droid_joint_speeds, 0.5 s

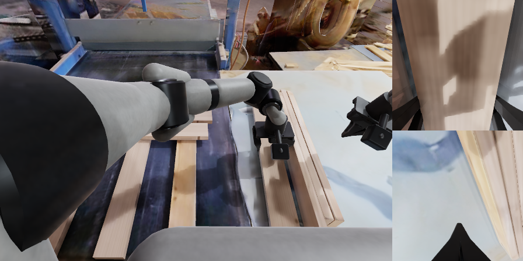R joints -67 79 -70 -89 -34 -51 -34, 436 -354 117, 18 20 -96, 49 83 27, 0. L joints -59 -11 -69 -53 -41 -39 -66, 468 -179 12, -1 -11 -99, 10 99 -11, 66. Torso joints 709. Base. Camera 64 60 505, 70 0 -71, 0 -100 0

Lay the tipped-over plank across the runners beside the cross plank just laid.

[0.00, 0.00, 0.00, 0.00, 0.00, 0.00, 0.00, 1.00, -0.26, 0.34, -0.02, -0.41, 0.38, 0.03, -0.17, 0.72, 0.000, 0.000, 0.000, 0.000]
